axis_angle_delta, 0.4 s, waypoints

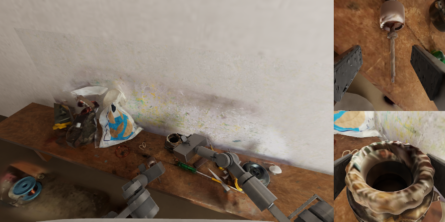R 644 -37 91, 67 63 -39, 68 -73 -1, 79. L 444 78 83, 59 -8 -80, 40 -83 38, 56. Base. Camera 59 0 809, 76 0 -65, 1 -100 0

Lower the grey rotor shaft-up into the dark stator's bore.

right position: -0.1 -2.1 -0.1; rotation: -0.91 -0.24 0.34 0.7; gripper: 3.9
left position: 1.1 -1.2 -1.0; rotation: -0.81 -0.07 0.58 0.5; gripper: 3.9
base: 0.0 0.0 0.0
